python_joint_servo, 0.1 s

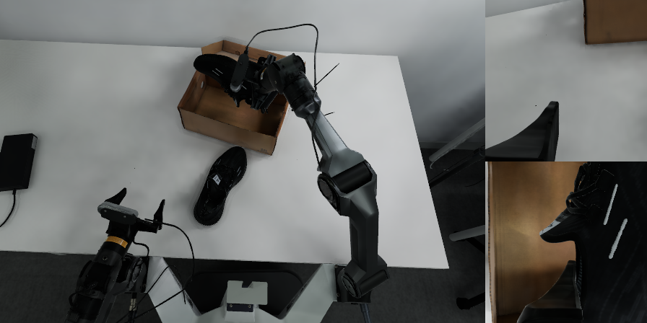R joints 31 122 -131 0 67 -47, 487 -16 217, 49 25 -84, 86 -28 42, 77. L joints -15 -2 1 7 25 1, 170 272 121, 91 -15 -38, -21 -97 -13, 100. Camera -48 8 882, 41 0 -91, 4 -100 2
right.servo_j([0.547, 2.128, -2.279, -0.003, 1.163, -0.814])
right.gripper.move(0.077)
left.servo_j([-0.270, -0.031, 0.014, 0.119, 0.437, 0.018])
left.gripper.move(0.100)

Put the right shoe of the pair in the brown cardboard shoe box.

right.servo_j([0.517, 2.225, -2.323, 0.017, 1.177, -0.837])
right.gripper.move(0.051)
